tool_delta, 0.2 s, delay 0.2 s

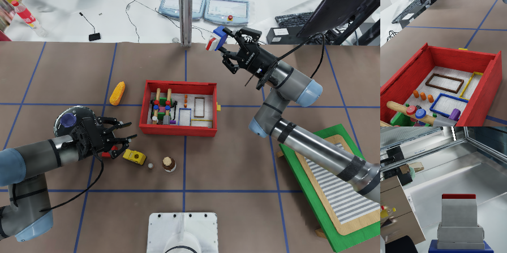R 102 411 444, -83 -15 54, 32 -92 24, 50. L -196 574 204, 64 59 49, 45 23 -86, 41. Camera 788, 1 93 36, 100 -1 0

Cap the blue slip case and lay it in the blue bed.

R500500500500500500461 L412530504514474456500
